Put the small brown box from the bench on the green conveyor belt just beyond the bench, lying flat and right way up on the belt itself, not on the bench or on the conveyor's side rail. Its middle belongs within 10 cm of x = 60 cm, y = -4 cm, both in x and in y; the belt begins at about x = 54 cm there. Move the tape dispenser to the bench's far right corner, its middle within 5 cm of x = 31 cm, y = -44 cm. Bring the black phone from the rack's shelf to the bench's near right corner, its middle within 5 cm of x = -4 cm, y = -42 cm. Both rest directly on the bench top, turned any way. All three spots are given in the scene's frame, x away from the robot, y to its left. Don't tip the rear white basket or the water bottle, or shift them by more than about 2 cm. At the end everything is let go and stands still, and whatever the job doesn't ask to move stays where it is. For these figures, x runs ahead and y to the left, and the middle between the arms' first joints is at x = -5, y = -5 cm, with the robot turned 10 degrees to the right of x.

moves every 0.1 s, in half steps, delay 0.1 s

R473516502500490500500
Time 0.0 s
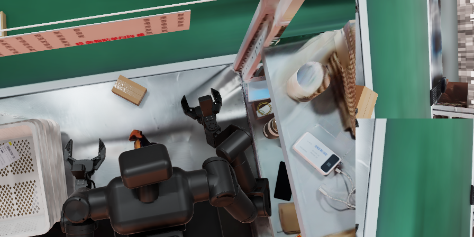C579 R523932362477557579596502526108e571918246 L413931317498525597600500502108e423880177

R448530504499480498500
R415554503495468497500
R395560509497464497500
R388566507497460497500
R386566506497458497500e522494589
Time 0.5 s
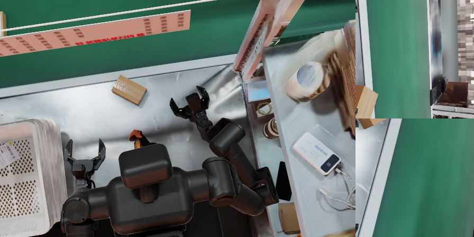C579 R506943364462559571588501547108e576917255 L413931317498525597600500502108e423880177

R389564509497460495500
R389564511497460495500
R387562511497458495500
R391562512497460495500
R401554512499464496500
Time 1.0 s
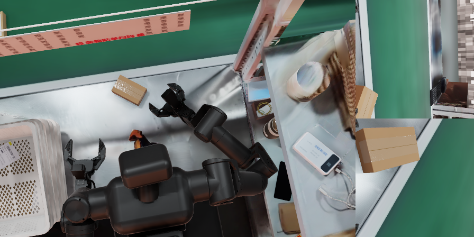C579 R478960365441562552566500575108e576917277 L413931317498525597600500502108e423880177

R409548512499468498500
R430536509499476498500
R449526507500484498500
R474510504500492500500
R490504500
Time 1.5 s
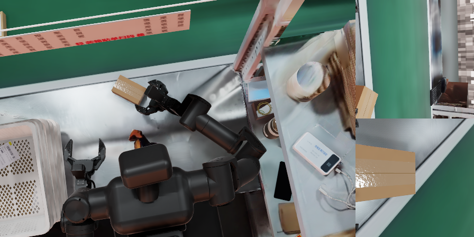C579 R461969367433564537549500587108e568917291 L413931317498525597600500502108e423880177

R498500501
hold
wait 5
R485520492500498500500
R470542487500496500500
R465552492
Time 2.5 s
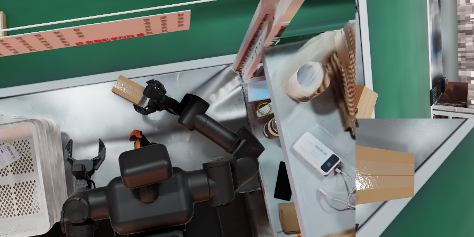C579 R458972367432564537547500588108e566918292 L413931317498525597600500502108e423880177

R470544505
R484524509
R493510504
R497504503
R498502501500500498460
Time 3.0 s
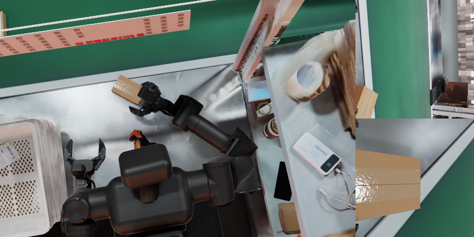C579 R453979367432564535547500589108e561920293 L413931317498525597600500502108e423880177

R500502500500500498460
R500500502502500500460
R500500500502500500460
R502502499500500500460
R502502499500500500460
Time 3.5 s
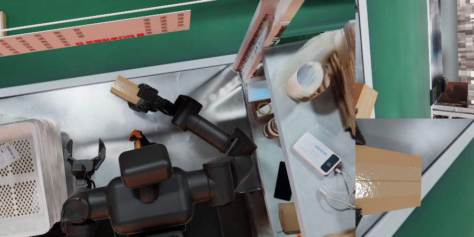C579 R453979368432564536546500589077e561920293 L413931317498525597600500502108e423880177

R502502499500500500460
R502468499
R502432499
R496438507
R493464513
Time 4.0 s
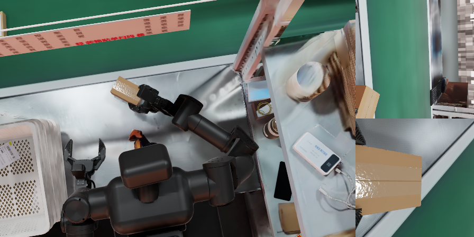C579 R453974366433565535546500589077e562919293 L413931317498525597600500502108e423880177

R498490508
R497492505
R497490505
R497490505
R497492505
R499494506
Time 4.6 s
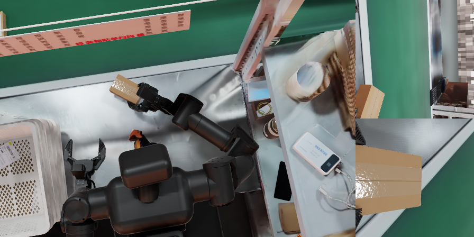C579 R453971367432564535546500589077e562919294 L413931317498525597600500502108e423880177

hold
hold
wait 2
R492500535500506500490
R484502568500512500490
R477498610500520500490
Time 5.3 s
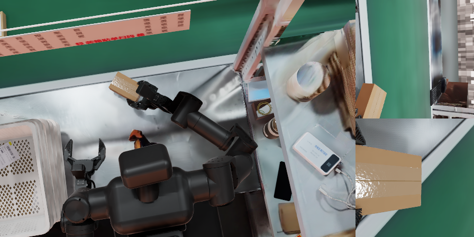C579 R452971371433564537549500587077e559919296 L413931317498525597600500502108e423880177

R474498631500524500490
R470494639500526500490
R469494634500524500490
R473496619500522500490
R477498608500520500490
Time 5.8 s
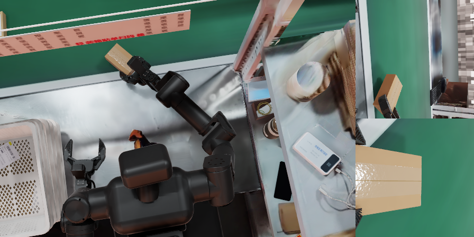C579 R446972402442565550565500576077e538916308 L413931317498525597600500502108e423880177

R482514578500514500490e446456549
R487524555500510500490e458460540
R499536531
R497538514
R497530503
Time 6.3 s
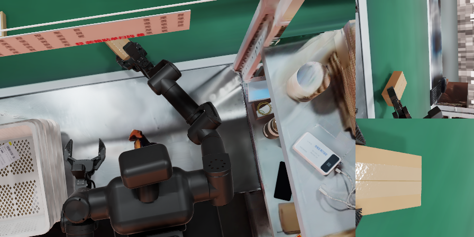C579 R443976418447564555573501569077e525907317 L413931317498525597600500502108e423880177

R500524500
R499512498
R497506497e504494507
R499504496e506494508
R504504499
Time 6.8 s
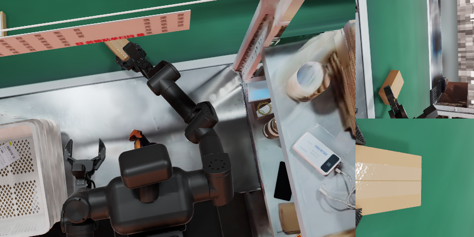C579 R442980418446564555573502569077e523906318 L413931317498525597600500502108e423880177

R504504499
R502504499
R500504498
hold
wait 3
R500502498500500500533
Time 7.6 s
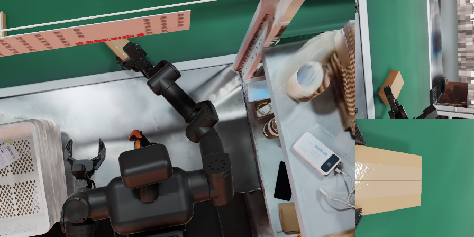C579 R442980419447564555572500569077e523906319 L413931317498525597600500502108e423880177

R500502498500500500533
R500502498500500500529
R502502500500500500514
R502500500
hold
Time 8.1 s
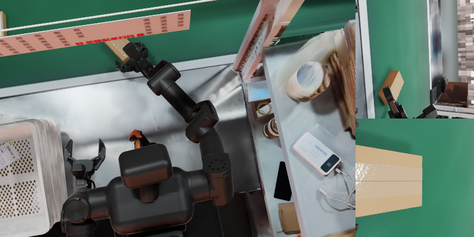C579 R442980418447564555572501569109e524906319 L413931317498525597600500502108e423880177

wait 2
R503488495
R509476490
R516456483
R522444474
R523456446497500495500e568512491
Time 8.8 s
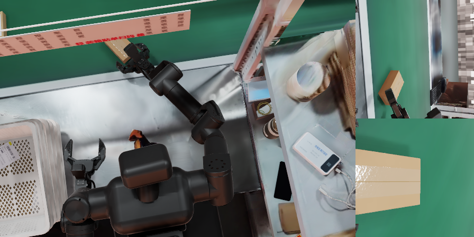C579 R445974415447565555572500569109e530908317 L413931317498525597600500502108e423880177

R520476421492498492500e562512488
R515500393489494487500
R512512378487494487500
R510510369488496489500
R513504372490498491500
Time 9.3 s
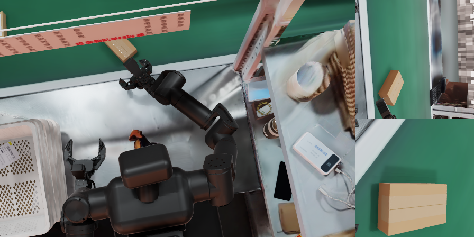C579 R450972391453574548571499570109e542913311 L413931317498525597600500502108e423880177

R514498370491500494500
R516494370493502494500
R512492367493502496500
R510492367493500496500e517528434
R512490367493502496500e519522437
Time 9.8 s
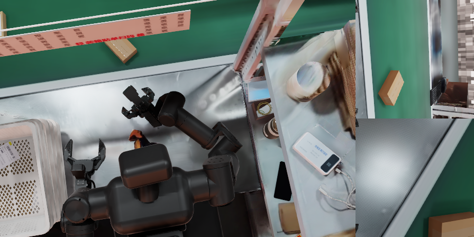C579 R454971359459580543571499570109e546923294 L413931317498525597600500502108e423880177

R518490371493502494500
R513490365493500496500
R510488367492502498500
R512488378492502498500e519508437
R510490385494502499500e527500453
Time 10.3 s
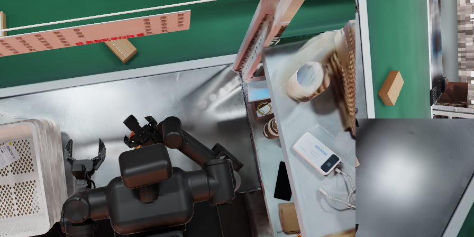C579 R458967327464584540573499568109e548928276 L413931317498525597600500502108e423880177

R511494416497500495500
R503496433
R499496469e510498494
R499498487e511498507
R501500502
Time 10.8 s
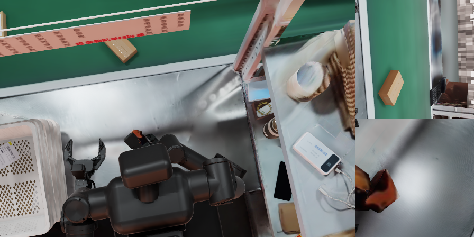C579 R459966310465586537573500568109e552928268 L413931317498525597600500502108e423880177

R499498504
R499498504
R499498504
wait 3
R507528497500504500500
R514556493500506502500
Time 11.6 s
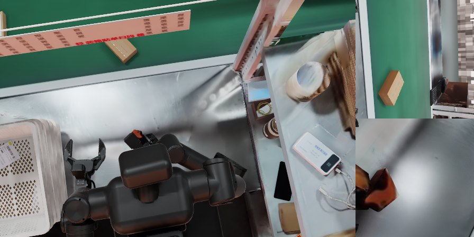C579 R459967311465585539574500568109e553927269 L413931317498525597600500502108e423880177

R516552485
R509544490
R498540501
R501530502
R501514502
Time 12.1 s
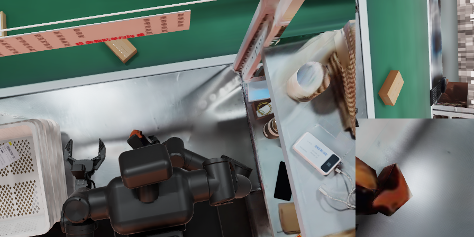C579 R461977311465585539575501566109e558926268 L413931317498525597600500502108e423880177

R500508502
R500506502500502500460
R500504500500502500460
R500502498500500500460
R501502496498500500460
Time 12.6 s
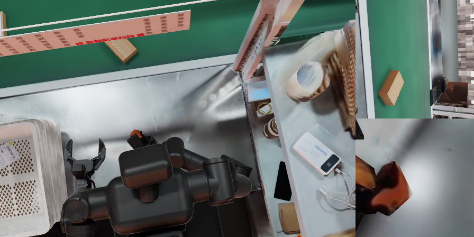C579 R461979312466585539576500566082e558926269 L413931317498525597600500502108e423880177

R501502496498500500460
R501502496498500500460
R500502498500500500460
R500472498
R500442498
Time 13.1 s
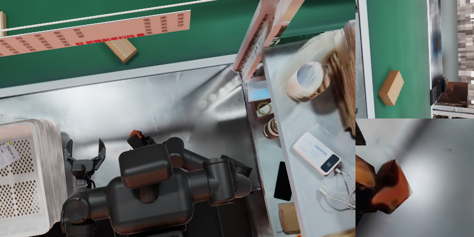C579 R461978311466586539575500566076e558926268 L413931317498525597600500502108e423880177

R495450505
R496478509
R499496504
R499496504
R499496504
R499496504
R499496504
R500496502
hold
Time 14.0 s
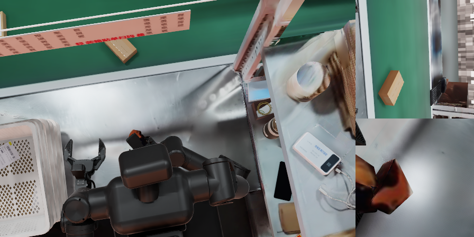C579 R461972311466586539575500566076e556927268 L413931317498525597600500502108e423880177

hold
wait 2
R500498510e495502503
R504496538504504501490e491502504
R513494579508512502490e488502507
R525492615512520501490e483504510
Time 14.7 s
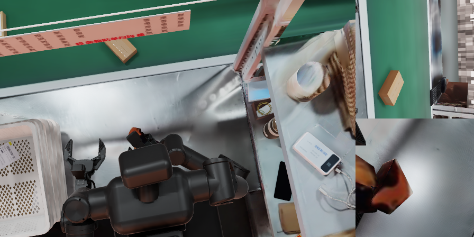C579 R461971316466585541577500564076e555927268 L413931317498525597600500502108e423880177

R541488643514524501490e478504513
R560486660514528501490e476504513
R586486670513532499490e474504515
R612488665511536498490e474504515
R635492654506540499490e475504513
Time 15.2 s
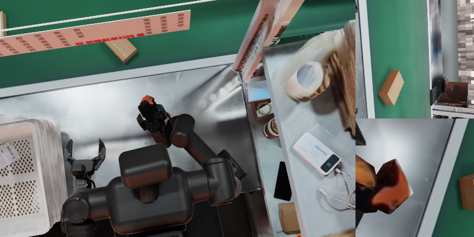C579 R475968352477579556589494545076e549928271 L413931317498525597600500502108e423880177

R652500632502542500490e475502511
R664508608498542501490e475502511
R667518578493540503490e475502509
R663526550489540504490e478502507
R648532524488538506490e480502506
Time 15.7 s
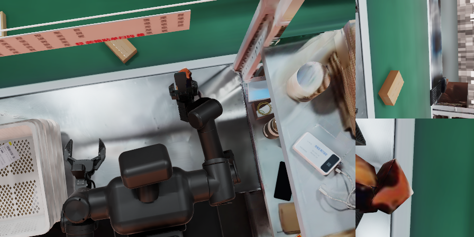C579 R514971379497580559599495513076e543929273 L413931317498525597600500502108e423880177

R630532505488532507490e483500502
R602532493488526507490e485500503
R574524490493520504490e489500502
R543514493495512503490e494500501
R517506496498506501490e498500501
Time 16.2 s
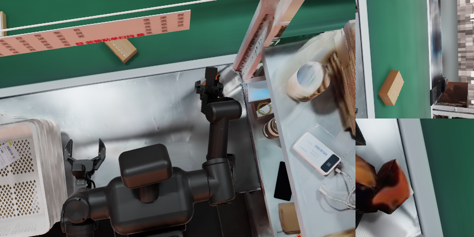C579 R540978379506585552599499490076e539929273 L413931317498525597600500502108e423880177

hold
R499498504
hold
hold
R500500502500500500533
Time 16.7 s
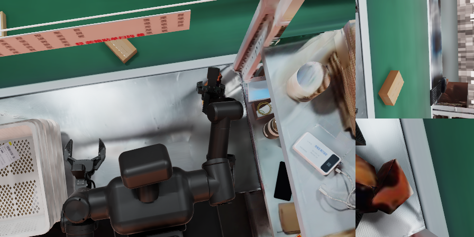C579 R541979378506586551599500488076e539929273 L413931317498525597600500502108e423880177

R500500502500500500533
R500500502500500500530
R500502498500500500515
hold
hold
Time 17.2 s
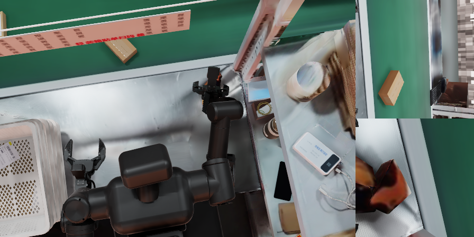C579 R541978379506586551599500488109e539929273 L413931317498525597600500502108e423880177

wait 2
R498478489511500498500
R498454483519500498500
R506438456525500498500
R516428438530502497500e554486371
R540464407513504497500e561476370
